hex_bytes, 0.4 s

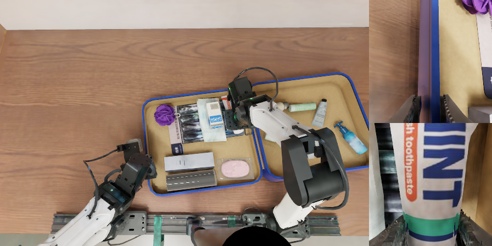R 166 875 319, -3 98 19, 99 0 13, 38. L -142 870 189, 16 75 64, 94 -31 12, 15. Camera 914, -2 94 34, 100 2 0

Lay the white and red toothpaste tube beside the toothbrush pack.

7FF7FD806800800800AE1800800800800800800EB8
